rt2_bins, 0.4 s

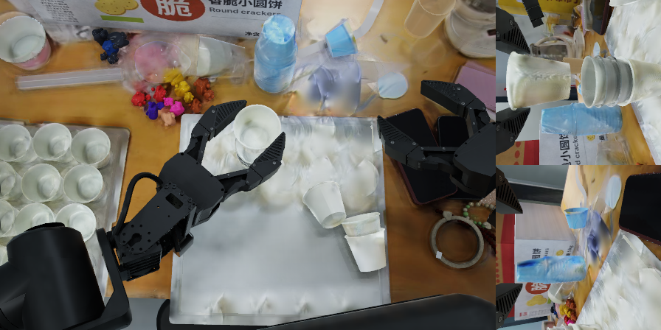R 363 -232 179, 80 43 -42, -47 88 0, 84. L 363 -21 199, 59 -76 -28, 79 62 0, 67. Camera 159 34 798, 24 -4 -97, -18 -98 0

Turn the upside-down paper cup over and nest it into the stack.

0 128 128 128 128 128 128 55 129 127 126 125 125 128 113
